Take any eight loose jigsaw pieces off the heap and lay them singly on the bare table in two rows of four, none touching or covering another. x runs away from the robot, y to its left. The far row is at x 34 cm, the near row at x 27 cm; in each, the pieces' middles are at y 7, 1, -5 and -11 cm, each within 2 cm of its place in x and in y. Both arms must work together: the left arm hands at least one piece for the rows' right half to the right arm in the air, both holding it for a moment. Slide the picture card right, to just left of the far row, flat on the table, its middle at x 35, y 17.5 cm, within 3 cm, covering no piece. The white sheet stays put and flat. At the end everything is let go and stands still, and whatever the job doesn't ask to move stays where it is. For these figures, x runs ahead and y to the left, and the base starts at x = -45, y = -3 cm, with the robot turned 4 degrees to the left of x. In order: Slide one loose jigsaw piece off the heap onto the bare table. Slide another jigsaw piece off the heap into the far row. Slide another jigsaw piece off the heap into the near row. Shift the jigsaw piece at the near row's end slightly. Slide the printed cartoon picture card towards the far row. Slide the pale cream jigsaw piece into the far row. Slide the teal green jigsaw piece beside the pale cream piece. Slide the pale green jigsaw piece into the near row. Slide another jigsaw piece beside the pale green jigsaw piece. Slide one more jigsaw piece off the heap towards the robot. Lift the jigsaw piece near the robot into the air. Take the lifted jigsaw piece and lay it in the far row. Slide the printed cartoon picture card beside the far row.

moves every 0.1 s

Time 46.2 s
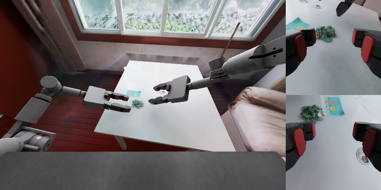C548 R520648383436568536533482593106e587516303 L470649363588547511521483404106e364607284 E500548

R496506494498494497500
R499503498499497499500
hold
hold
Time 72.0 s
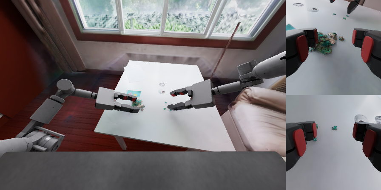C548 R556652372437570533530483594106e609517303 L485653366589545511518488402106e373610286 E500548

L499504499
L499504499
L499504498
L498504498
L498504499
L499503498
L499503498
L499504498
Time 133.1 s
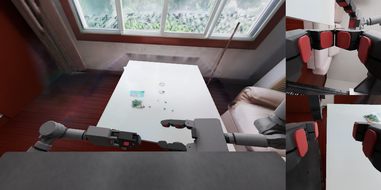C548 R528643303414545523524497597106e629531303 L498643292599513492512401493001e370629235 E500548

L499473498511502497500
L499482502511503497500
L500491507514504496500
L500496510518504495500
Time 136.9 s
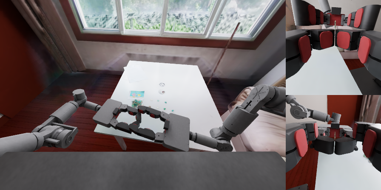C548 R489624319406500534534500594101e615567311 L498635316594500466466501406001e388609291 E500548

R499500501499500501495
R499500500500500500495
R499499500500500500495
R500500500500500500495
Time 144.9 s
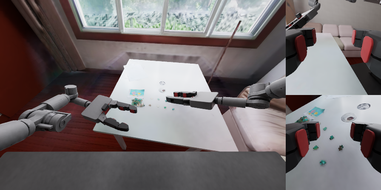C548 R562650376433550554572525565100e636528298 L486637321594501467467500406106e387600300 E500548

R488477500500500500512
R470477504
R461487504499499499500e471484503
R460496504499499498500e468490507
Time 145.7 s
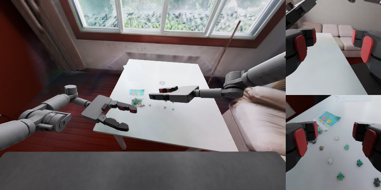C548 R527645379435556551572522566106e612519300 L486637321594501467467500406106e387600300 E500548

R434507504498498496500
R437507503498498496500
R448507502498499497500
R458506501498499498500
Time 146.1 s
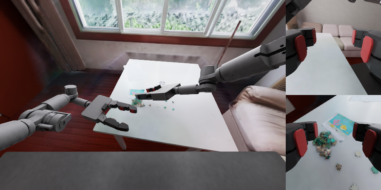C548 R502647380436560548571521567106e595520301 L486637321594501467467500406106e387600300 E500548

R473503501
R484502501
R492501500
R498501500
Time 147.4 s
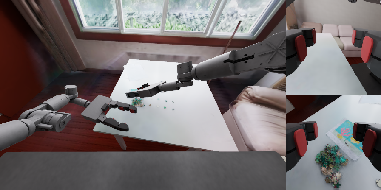C548 R484652389437562547571521567106e583530304 L486637321594501467467500406106e387600300 E500548

R492511502
R497511501
R499510500e507510507
R500509500e510509507
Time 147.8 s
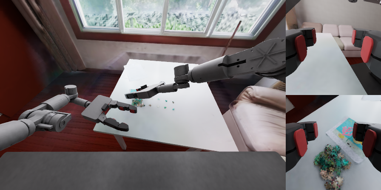C548 R482656389437562547571521568106e582534305 L486637321594501467467500406106e387600300 E500548

R501508500
R504505501
R507503501
R512502501
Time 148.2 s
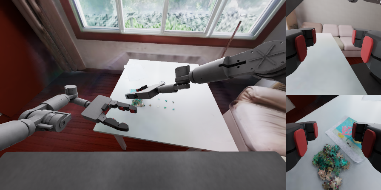C548 R483656389436561547570521568104e585535307 L486637321594501467467500406106e387600300 E500548

R516502500
R519502500
R520502499e520498504
R517501499e518498503
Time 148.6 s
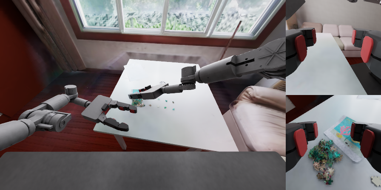C548 R490656389436561547570521568102e591534308 L486637321594501467467500406106e387600300 E500548

R514501500
R508498500
R504494500
R502488500
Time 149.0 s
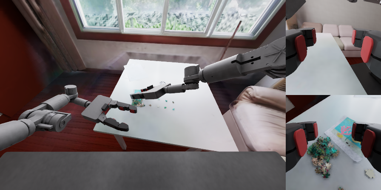C548 R493655388437562547571521568105e594532307 L486637321594501467467500406106e387600300 E500548

R502483500
R508483496
R513486492
R523486486
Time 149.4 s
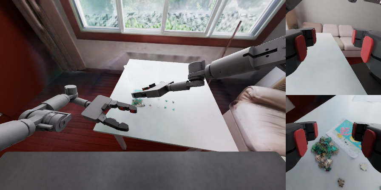C548 R498649385437562546571521568106e598525305 L486637321594501467467500406106e387600300 E500548

R531484482
R540481478
R545479475
R539481478
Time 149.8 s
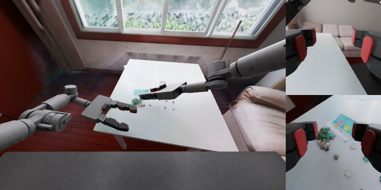C548 R514642375437562547571521567106e610515299 L486637321594501467467500406106e387600300 E500548

R531484482
R521489488
R513493492
R506497497
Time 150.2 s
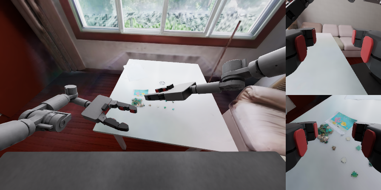C548 R522638370437562547571521567106e617510294 L486637321594501467467500406106e387600300 E500548

hold
hold
hold
hold
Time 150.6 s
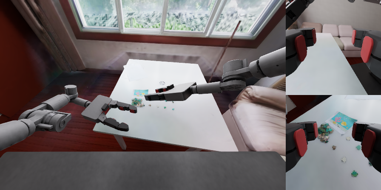C548 R522638370437562547571521567106e618510294 L486637321594501467467500406106e387600300 E500548

hold
hold
hold
hold
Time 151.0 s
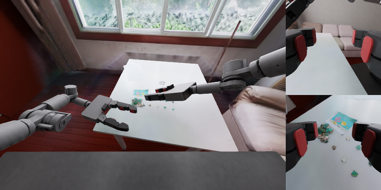C548 R522638370437562547571521567106e618510294 L486637321594501467467500406106e387600300 E500548

hold
hold
hold
hold
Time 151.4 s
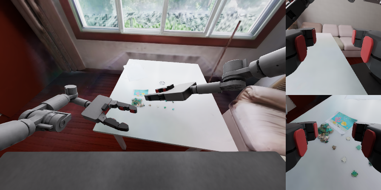C548 R522638370437562547571521567106e618510294 L486637321594501467467500406106e387600300 E500548

done
